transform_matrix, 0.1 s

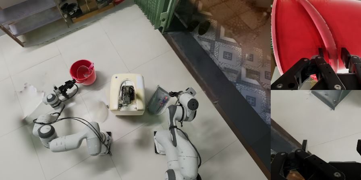R 354 -362 412, 49 -2 -87, -1 100 -2, 88. L 571 600 116, 68 -73 -12, -5 11 -99, 37. Camera 2 12 1564, 31 -3 -95, -1 -100 3
right matrix: -0.870 -0.005 0.494 0.354 -0.015 1.000 -0.016 -0.362 -0.494 -0.021 -0.869 0.412; gripper: 0.088
left matrix: -0.733 -0.051 0.678 0.571 -0.679 0.115 -0.725 0.600 -0.041 -0.992 -0.118 0.116; gripper: 0.037

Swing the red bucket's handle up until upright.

left matrix: -0.731 -0.050 0.681 0.569 -0.682 0.113 -0.723 0.604 -0.041 -0.992 -0.116 0.131
